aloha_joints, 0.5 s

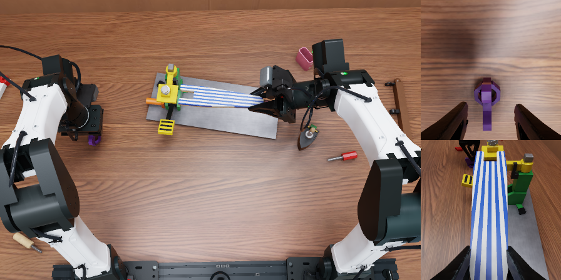R joints 5 104 76 -42 -58 -69, 374 -79 168, 11 86 -50, 99 -12 2, 30. L joints 13 111 79 -54 1 14, 357 327 52, 4 -3 -100, -2 -100 2, 41. Camera 27 32 912, 33 -1 -95, -2 -100 0
[0.218, 1.946, 1.371, -0.950, 0.024, 0.240, 0.44, 0.085, 1.814, 1.321, -0.735, -1.018, -1.199, 0.32]

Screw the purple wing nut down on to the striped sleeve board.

[0.217, 1.997, 1.344, -0.919, -0.008, 0.230, 0.44, 0.085, 1.814, 1.321, -0.735, -1.018, -1.199, 0.00]
